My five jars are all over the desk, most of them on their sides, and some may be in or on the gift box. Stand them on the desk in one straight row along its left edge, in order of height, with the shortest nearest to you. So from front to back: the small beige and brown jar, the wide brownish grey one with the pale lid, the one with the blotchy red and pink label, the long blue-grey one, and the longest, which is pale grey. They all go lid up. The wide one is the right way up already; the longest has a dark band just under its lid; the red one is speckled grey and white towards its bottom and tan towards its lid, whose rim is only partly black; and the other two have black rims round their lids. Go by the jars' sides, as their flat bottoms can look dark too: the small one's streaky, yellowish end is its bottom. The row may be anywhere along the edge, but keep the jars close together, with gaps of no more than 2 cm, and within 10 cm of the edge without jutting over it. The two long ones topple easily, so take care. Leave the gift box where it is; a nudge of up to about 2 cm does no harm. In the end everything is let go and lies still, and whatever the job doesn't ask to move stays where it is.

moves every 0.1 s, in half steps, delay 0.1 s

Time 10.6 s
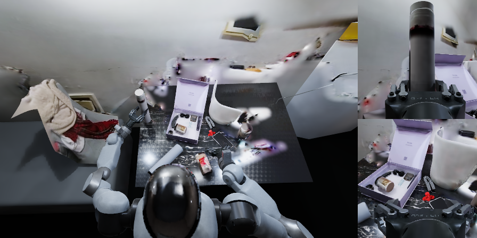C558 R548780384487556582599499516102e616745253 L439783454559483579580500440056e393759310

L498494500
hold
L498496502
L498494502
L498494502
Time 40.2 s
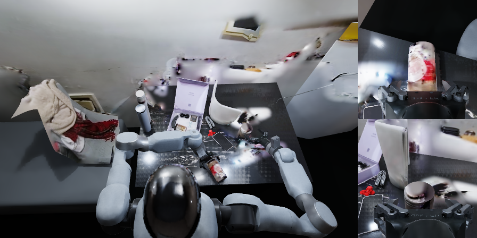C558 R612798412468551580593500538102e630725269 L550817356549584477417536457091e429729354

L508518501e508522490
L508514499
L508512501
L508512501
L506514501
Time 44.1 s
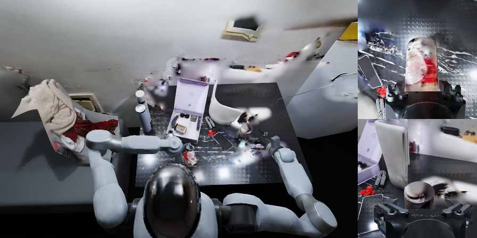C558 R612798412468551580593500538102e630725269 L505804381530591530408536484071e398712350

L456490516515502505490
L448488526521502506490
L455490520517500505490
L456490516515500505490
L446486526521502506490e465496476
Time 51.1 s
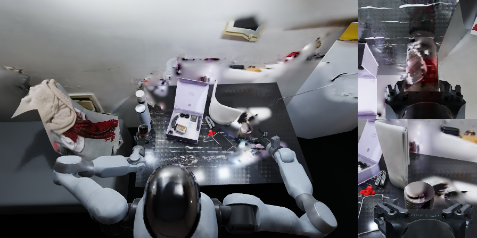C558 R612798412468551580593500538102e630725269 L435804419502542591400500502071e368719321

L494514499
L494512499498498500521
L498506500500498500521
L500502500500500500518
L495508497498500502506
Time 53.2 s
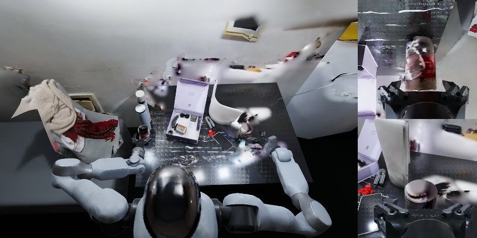C558 R609804416468551580593499538102e627732272 L434801413500543590400499501092e366719317

R492530526 L506470466e483494471
R495522519 L504474475e485498472
R496518513 L502480479
R497514509 L501482486
R497512507 L502484487
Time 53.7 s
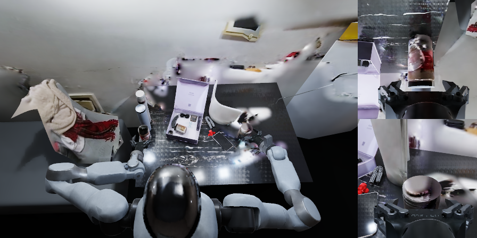C558 R607810420468551580593500538102e624739276 L434796407501543590400500501092e363717312

R497510507 L500484488
R495508507 L500486490
R495508507 L500486490
R497508507 L500486488
R499506504 L501490492
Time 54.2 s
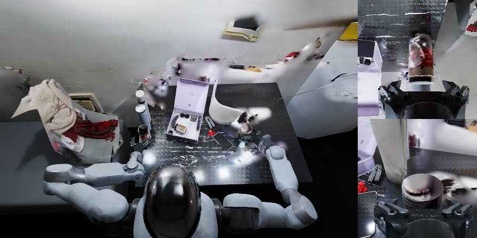C558 R607812422468551580593500537102e623741278 L434793404501543590400500501092e362716310

R498502502502500500460 L502496498
R498500502502498500460
R500502500500500500460
R502502500500500500460
R500502498500500500460
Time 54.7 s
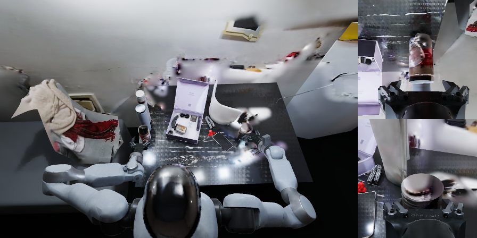C558 R607812422468550580593499538080e622741278 L434793403501543590400500501092e362716310

R498502498500500500460
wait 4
R500488502 L509500494493494493500
R501474504 L518504489484488489500
R494454491500498500490 L535498490479486483500
R486440478502496500490 L539500489476484480500
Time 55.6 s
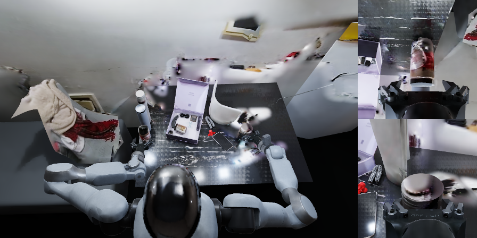C558 R606809421467551580593500538080e624739277 L437795401497553585400506493092e363717313

R464448468500492500490 L542496495476484480500
R447460465500490500490 L540498499479486483500
R455470476500492500490 L529494505486490488500
R452474480500492502490 L526500508484490489500
R442472480502492502490 L529502513479486485500
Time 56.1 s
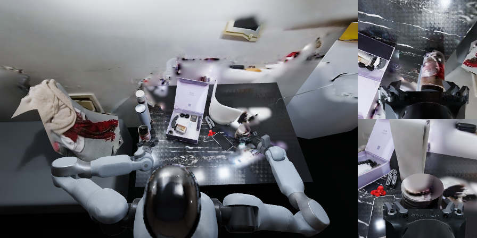C558 R596801413462551577590501543080e628731271 L446796399496569572404517478092e368719321

R449478485502494500490 L527496515486488488500
R447478485500494500490 L526498520486488488500
R440476484500494502490 L532506521479484485500
R447478487502494502490 L525496526486488488500
R447482487500494502490 L523498528486488488500
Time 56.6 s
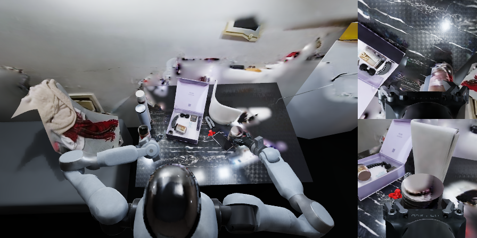C558 R581798408458552575588502548080e629728269 L455797403498582558410524463092e376720329

R439480487500494502490 L531506527479484485500
R445480489502494502490 L528498530486488488500
R443484488502494502490 L522500531484486491500e528488534
R436486485500494500490 L529506527479484487500e536486540
R441486486 L524498532486486488500
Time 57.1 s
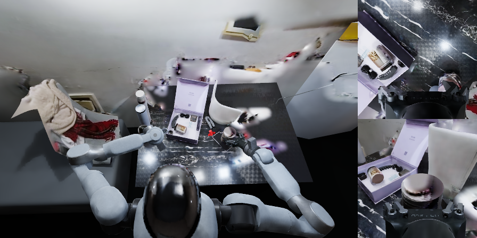C558 R568796405455552573586503552080e629728268 L464798407502590544417526450092e382720336

R441486488502494502490 L522502531484486489487
R435486487502494502490 L532504533479484485487
R441486490 L524500530486486488490e529486527
R442484492502496502490 L520504531486484488500e527480528
R435484489502496502490 L530506533479482485500
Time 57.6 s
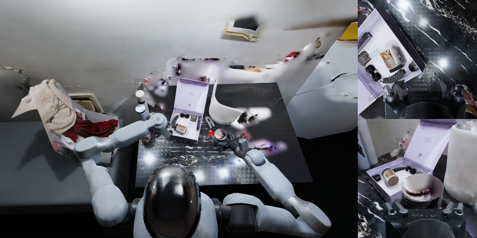C558 R555794402452551571584503554080e627732268 L471799412508595530427526437079e391719344

R439486489501494504490 L524504530484486489500
R441486490502494502490 L520502533486484488500
R435486491502496502490 L530508531479482485500e539492526
R439486490501496504490 L525506528483486487500e532484523
R441486490502494502490 L516506534486484488500
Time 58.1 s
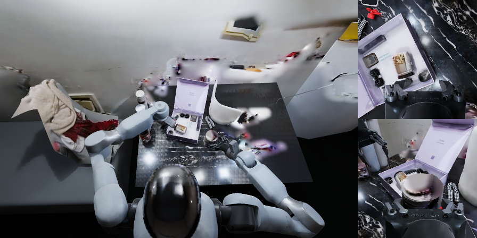C558 R539793398448550569582505557080e624738269 L480800419517597516438523425078e401719350

R435488491 L528510530481482485500
R441488490503496504490 L525508526486486488500
R439488490503494504490 L519512527484484489500
R436490493 L531516527479482483500e548496518
R440488492500496502490 L525514526485484486500e537492516
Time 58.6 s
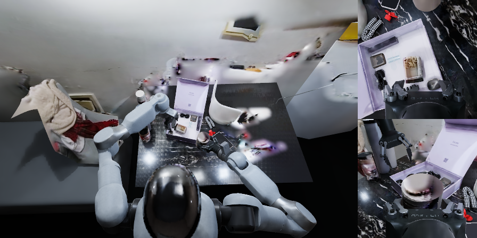C558 R525793395447550568580504560080e620744271 L490802423529596502451517414078e411719354

R440490492501494504490 L509522529490484492500
R436494493e484522525 L522532522488486488500
R442494492e490514524 L521528515488488490500
R439492490502494502490 L504524509495492495500
R434496494 L499520506
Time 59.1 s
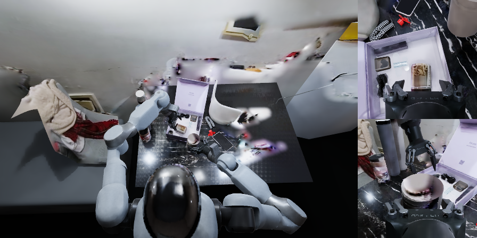C558 R511793393444550566578505562080e615751276 L494808428536593498460513409078e420720356

R442496492 L502518502e507492505
R440494492500496502490e483516529 L500508502e505486505
R434496495502494502490e480518538 L494502503
R444496496502494502490
R447502497
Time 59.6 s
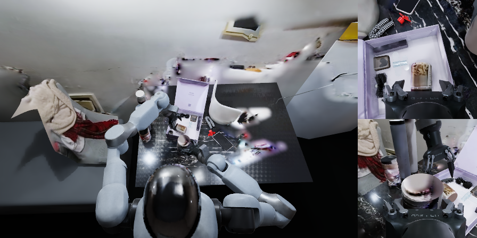C558 R496793390441549564576506565080e609757282 L495810427536593498460513409078e420720356

R439502499500498500490
R442500494e480512536
R447500499502496500490e483506542 Le505488505
R437502501 Le505486505
R443502498 L496500503
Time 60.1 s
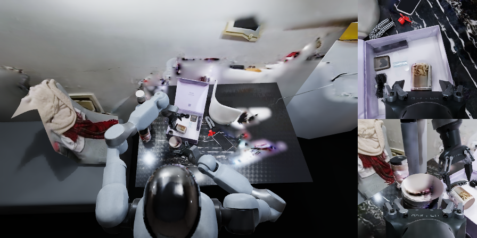C558 R481795389440549563575505566080e602762289 L495810427537593498461513409078e420719357

R443502500502498500490e472512537
R438506503502498500490e468510548
R443500500
R445504502502496500490
R438506507
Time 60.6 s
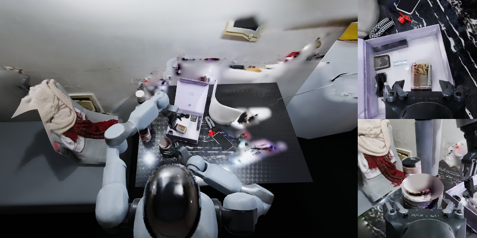C558 R467797388439549562573505568080e593766298 L495810427537593498461513409078e420718357

R446504504e469504542
R446504504502498498490e470498548 Le505488505
R438506507503496495490 Le505488505
R443504502 L496502503
R448508505
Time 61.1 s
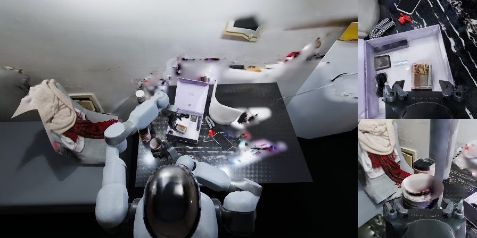C558 R452799388438550561572504570080e582768306 L494810428537593498461513409078e420716357

R441512511504500497490e453498545
R446508506e464490549
R449510509504498497490
R449514511
R449512509502498498490
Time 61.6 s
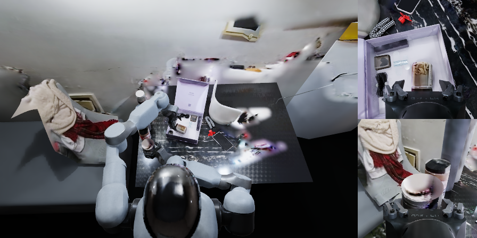C558 R438803389439550561571501570080e572769314 L495810428537593498461513409078e420716357

R466514512e473484541
R476514514e485480543
R482514515 Le503488504
R484510511 Le503488504
R487508508 L496498501
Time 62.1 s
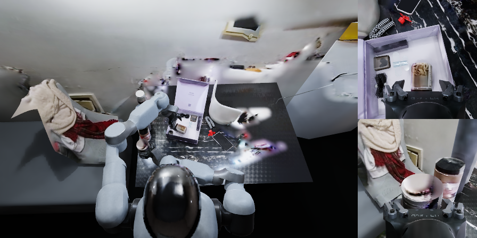C558 R432807391439551561571500570080e566767320 L495810427537593498461513409078e420716358

R491500508e496484525
R498502511e503482528
R504504513
R508512513
R504510509
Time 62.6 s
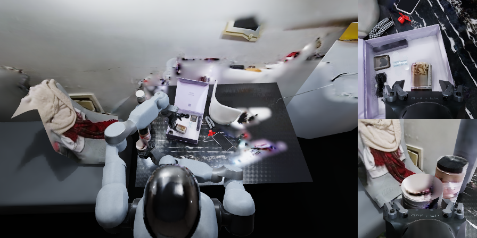C558 R431810392439551561571501570080e565765323 L495810427537593498461513409078e420715358

R501502508
R501496506e502492512
R499494504e502492512
R501494506
R501494506
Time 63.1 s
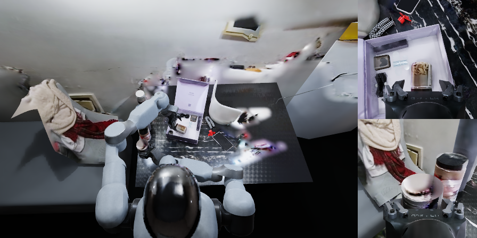C558 R431811392439551561571500570080e566765324 L494810427537593498461513409078e420715358

R501494506
R501494506
R501496504
hold
hold
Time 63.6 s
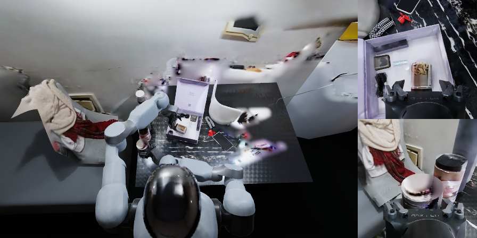C558 R432810393439550561571500570080e566764324 L494810427537593498461513409078e420715358

hold
R501502508
R502504512
R505506515
R503504516
R502502512
R501506506e498492513
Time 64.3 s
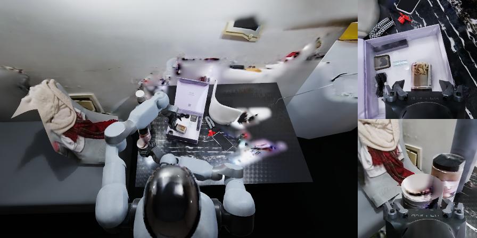C558 R432811396439550561571500570080e566764325 L494810427537593498461513409078e420715358

R498508502e498492513
R500508502502500498522
R500506500500500498522
R500504498500500498519
R502506498500500498506
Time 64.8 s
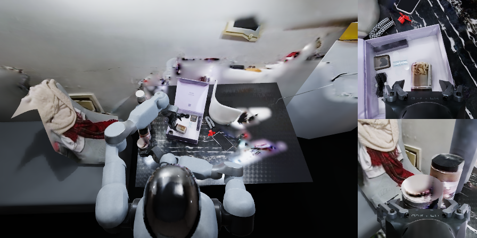C558 R432811397439550562571500570100e566763326 L494810427537593498461513409078e420715358

R502506498
R499506496
R499506496
R499506496
R502508498
R502508498
R502506498
R502506498
R502506498
R502506498
R502506498
R502504498
R500504498
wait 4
R507492493 L504518501
R516482485 L508536501
R524464475 L512552498
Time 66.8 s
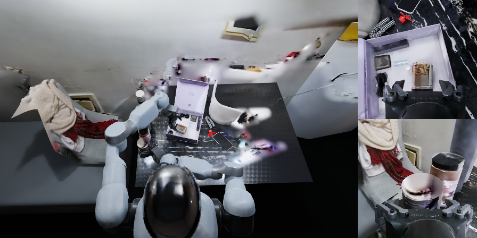C558 R434811395440551562571499570101e568762326 L496813428537593498461514409078e422716358

R527452469 L510556500
R531442466 L506548501498502502500
R534442463 L502538502
R526458475e538482505 L500524502
R530462474e541476505 L498516500
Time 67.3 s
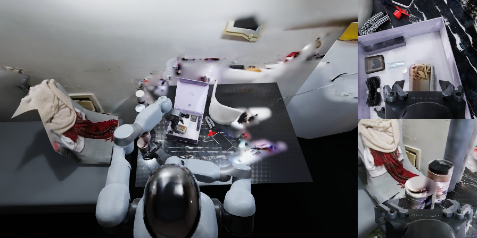C558 R442800386440551562572500570101e579760323 L498824427536593497460513409078e429721357

R543458470502498502500 L500512502
R534468474 L502510502
R540476475500498502500 L498508500
R554478470501496504500 L498504500
R542484476e553472491
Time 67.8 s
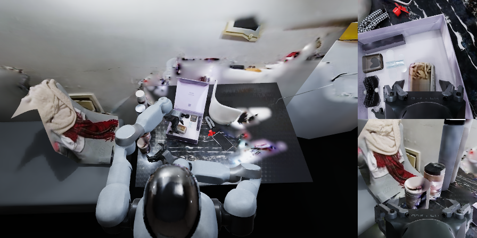C558 R453793381438549561570500571101e589756321 L498825428536593497460513409078e430722357

R545492480e550472487 L498502500500500500460
R557492478503498504500 L498502500500500500460
R550496483 L498502500500500500460
R549504481 L498502500500500500460
R557500480500498502500 L498502500500500500460
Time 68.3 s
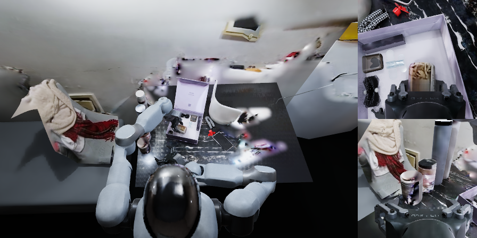C558 R465793376436547561569500572101e603749315 L498825428536593497460513409057e430722357

R550504485 L498502500500500500460
R550504485
R559504479
R550508483
R548506483
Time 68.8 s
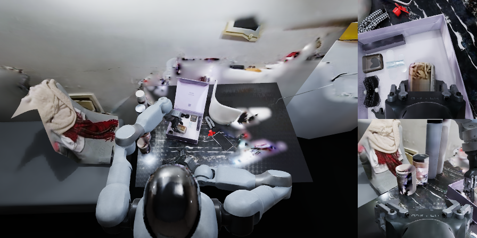C558 R479795372436548561569500572101e615741307 L498825428537593497460513409057e430722357

R557504480
R552508485
R546504484498502498500e529474460
R548500483e529472458
R549500487500502498500
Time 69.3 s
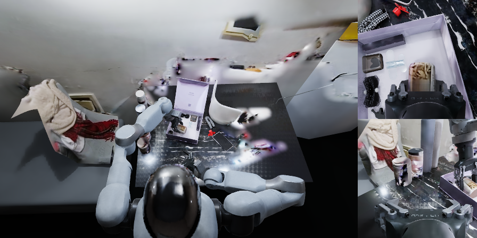C558 R492797368437549560569501572101e623733299 L498825428537593497460513409057e430722357

R539500491
R529498491500502500500
R525500491
R519498491
R515498493500502500500
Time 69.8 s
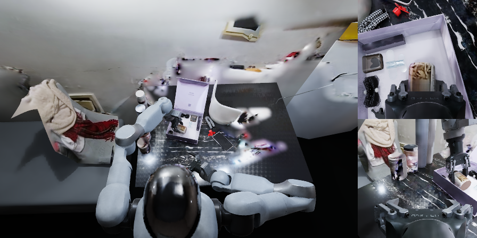C558 R500797366438549561570500571101e627728293 L498825428537593497460513409057e430722357

R508498497
R507498495
R511498496
R513500494498500498500
R511498496
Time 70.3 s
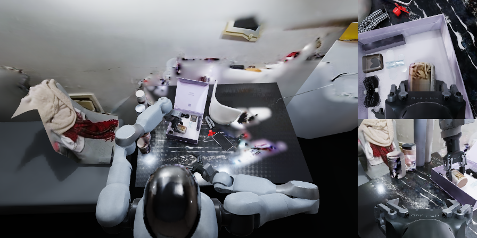C558 R503798365439551561571500571101e628726292 L498825428537593497460513409057e430722357

R504494497
R500494502
R498494502
R498496502
R498496502
R498496502
R500496502
R500496502
R500496502
R500496502
R500496502
R498496500
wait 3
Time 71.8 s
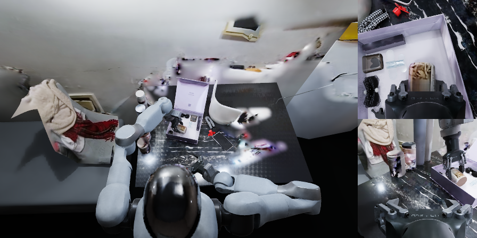C558 R503798364439551561571500571101e629724291 L498825428537593497460513409057e429721357

hold
L500486500
L500472500
L499448496504504501490
L501430492507508503490
L492422479514518508490
L487422470521524513490
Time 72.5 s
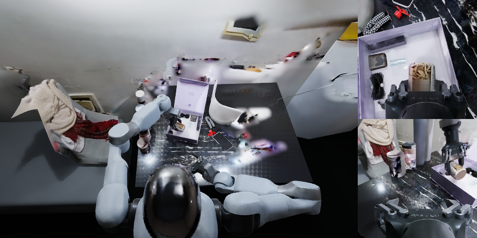C558 R503798364439551561571500571101e629724291 L494813427532595501456516412057e419715357

L482434456525526514490
L484444446527528514490
L479462437527528515490
L478470435527526515490
L479480429525524516490e438484472
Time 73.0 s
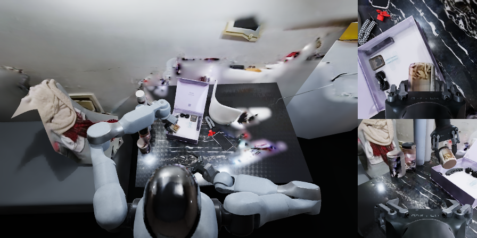C558 R503798364439551561571500571101e629724291 L484802418519596520436527428057e400705353

L477484429527524515490e444488469
L476488425527524514490
L473490426527524514490
L473494428527522515490
L473496428527520515490
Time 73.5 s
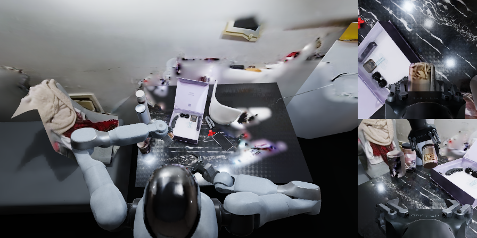C558 R503797364439551561571500571101e629724291 L472799403509589545419533451057e387701345

L489498447516514507490e476506480
L485500450514512508490e474514478
L470496448524514512490
L480504447514512508490
L480506445512512510490
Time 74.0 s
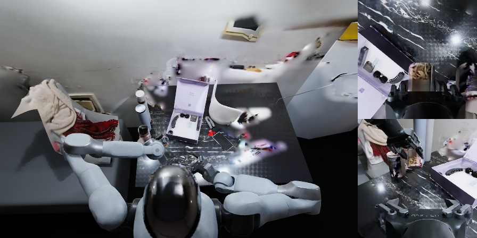C558 R503797364439551561571500571101e629724291 L466800392507582557412532464057e380703340

L467496453525514514490e472530468
L474508448514512510490e469542463
L474512446512510508490
L466502455525514514490
L469514451512508512490e478532465
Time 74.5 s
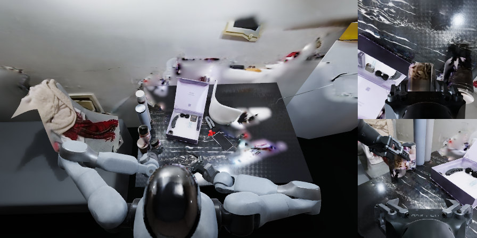C558 R503797364439551561571500571101e629724291 L457799384506568573406527482057e375708333

L466516457512508512490e472542454
L456508467523512514490
L465520462510508510490
L463522472514506512490e477534453
L452518482527510517490e475548437
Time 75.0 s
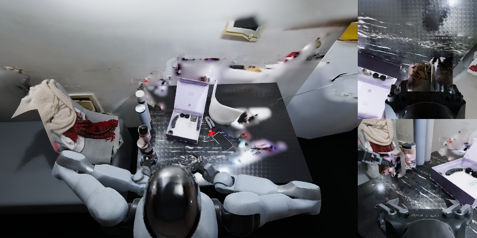C558 R503797364439551561571500571101e629724291 L448802376506553585402517496057e369717323

L433544475525504524490
L447538487522504520490
L466528492515504514490e493536461
L476526500512500510490e492536455
L481524507512498508490
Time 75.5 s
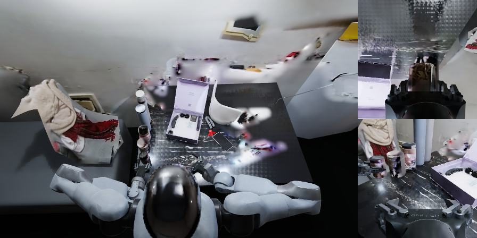C558 R503797364439551561571500571101e629724291 L437810373502539592400503501057e367727312

L485522509509500506490
L489516506507500505490e497522474
L491514506507500503490e494522465
L493508505
L495506509
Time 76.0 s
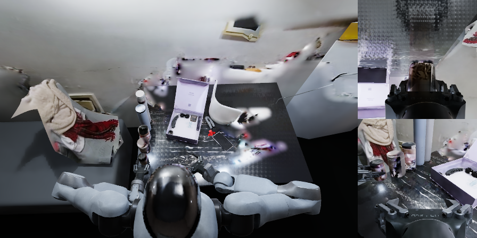C558 R503797364439551561571500571101e629724291 L435814374501535594400500502057e367732307

L502506510e496512476
L504510509e496516468
L497508509
L497502509
L501500506
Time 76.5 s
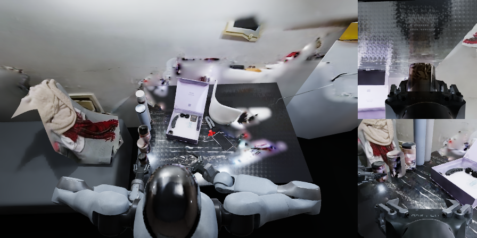C558 R503797364439551561571500571101e629724291 L435816375501534594400500502057e366734303

L505498503
L505496503
L503496504
L503496504
L503496504
L503496504
L503496504
L503496504
L502498502
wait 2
L503504504
L501508508
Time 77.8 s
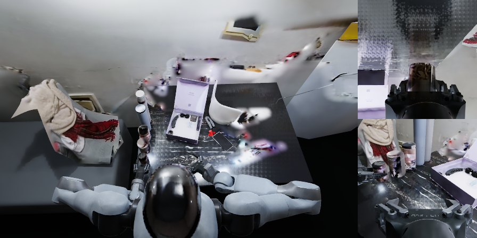C558 R503797364439551561571500571101e629724291 L435816376501534594400500501057e367735302

L500510510
L498508511e496514468
L499510506e495516458
L492512501
L496506501500500502522
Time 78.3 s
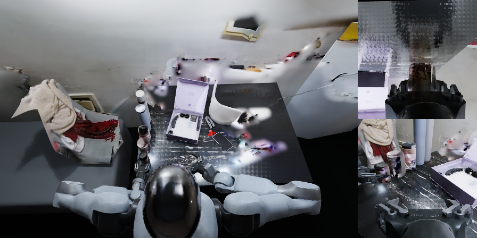C558 R503797364439551561571500571101e629724291 L435818377501534594400500501057e367737299

L500502502500500500522
L500502500500500500519
L500502500500500500506e498502490
hold
hold
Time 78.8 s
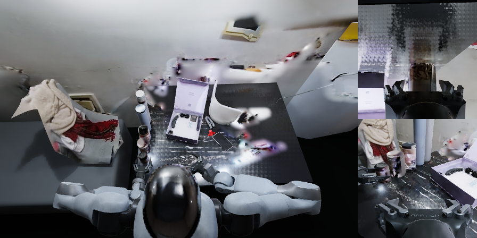C558 R503797364439551561571500571101e629724291 L436819377501534594400501501078e366737298

hold
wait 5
L499478484
L500456467
L504442453
L507438446e474474446
